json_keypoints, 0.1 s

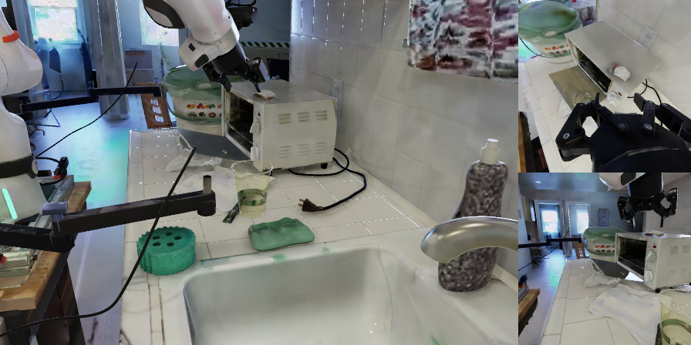R 569 -22 243, 42 58 -70, 83 -55 5, 78. Camera 366 -1060 429, 21 91 -36, 97 -22 0
{"arm": {"points": [518.2, -91.0, 326.9, 527.9, 5.4, 240.7, 609.8, -48.6, 245.6]}}

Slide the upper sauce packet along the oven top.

{"arm": {"points": [524.2, -80.0, 321.3, 549.2, 21.8, 245.2, 624.5, -40.1, 249.6]}}
